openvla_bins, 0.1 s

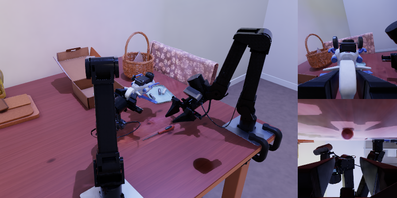R 88 75 1035, -80 52 -30, 55 41 -73, 45. L -59 -27 1058, 52 -46 72, 84 45 -31, 24. Camera 633, 0 -87 -50

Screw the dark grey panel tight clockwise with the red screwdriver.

127 131 129 128 128 128 133 128 128 128 128 128 128 0
